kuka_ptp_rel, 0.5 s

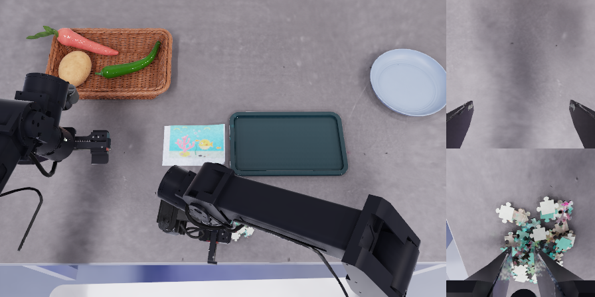R joints 59 110 81 -62 7 -22, 194 -14 48, 7 -8 -99, 99 -15 8, 20. L joints -7 86 73 -62 -2 -7, 312 264 139, 24 0 -97, -1 -100 0, 87. Camera -4 -3 848, 41 -2 -91, -3 -100 1

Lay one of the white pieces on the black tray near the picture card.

R: PTP_REL {A1 3.69, A2 4.40, A3 4.16, A4 -1.46, A5 2.42, A6 10.85}
R: GRIP(19.2)
L: GRIP(87.8)
